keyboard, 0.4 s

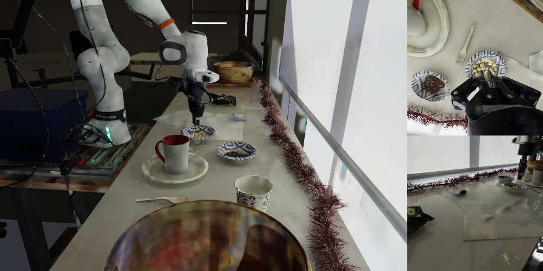R -29 389 1134, 1 100 2, -35 -2 93, 17. Camera 477, 0 37 93, 100 0 0

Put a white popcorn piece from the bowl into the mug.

> d7 f13 w17 q4
